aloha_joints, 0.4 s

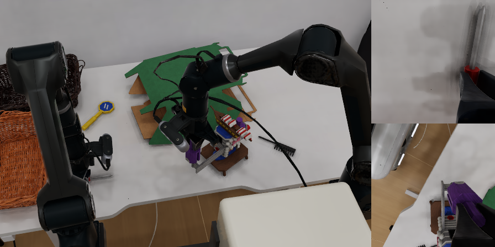R joints 59 116 -77 -3 54 -61, 198 21 175, 0 0 -100, 85 52 0, 17. L joints 3 125 -41 -5 8 97, 252 321 14, 0 0 -100, -100 2 0, 15. Camera -399 157 989, 63 -12 -77, -19 -98 0
[0.059, 2.188, -0.707, -0.091, 0.139, 1.687, 0.15, 1.035, 2.017, -1.348, -0.058, 0.945, -1.066, 0.17]

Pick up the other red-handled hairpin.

[0.048, 2.078, -0.697, -0.055, 0.235, 1.624, 0.00, 1.032, 2.025, -1.335, -0.055, 0.925, -1.065, 0.00]
